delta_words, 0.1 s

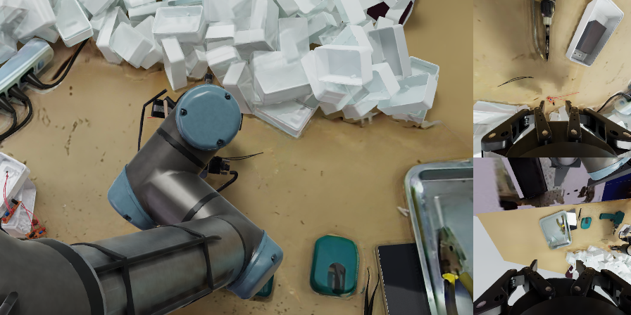R 391 493 184, 9 89 45, -98 -1 22, 88. L -71 846 511, -13 84 53, -98 -20 7, 51. Camera 897, 0 89 45, 100 0 0

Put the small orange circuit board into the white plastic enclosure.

R open 1 L right 8 down 4 away 7 tipaway 6 ccw 12 tipright 8 close 1
